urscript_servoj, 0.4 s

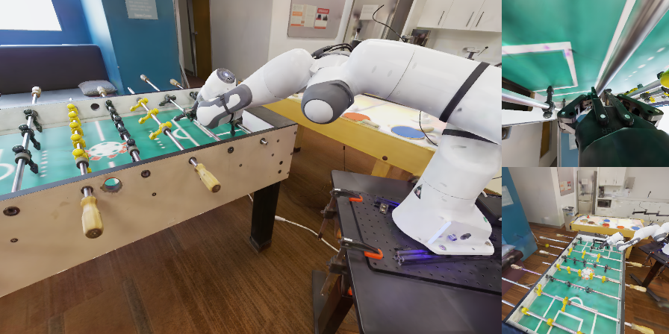R joints -16 81 -24 -47 24 170 14, 825 -449 75, 57 -43 -70, 70 70 13, 17. Camera 417 503 484, 11 -83 -55, -98 -16 6
servoj([-0.2749, 1.4148, -0.4186, -0.8158, 0.4175, 2.9602, 0.2464])
rq_move(207)

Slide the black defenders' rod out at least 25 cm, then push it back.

servoj([-0.2102, 1.1990, -0.3362, -1.2129, 0.4381, 3.1287, 0.1590])
rq_move(255)
